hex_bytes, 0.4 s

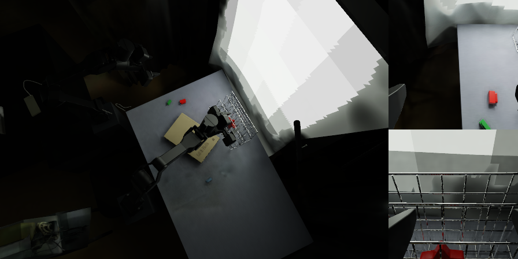R 174 1027 322, 82 39 42, 46 -1 -89, 77. L -185 913 545, 70 64 32, 41 0 -91, 86. Camera 1193, -1 96 27, 100 1 0

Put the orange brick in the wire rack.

84B7F476B80A80B7F317A800800800800800800004
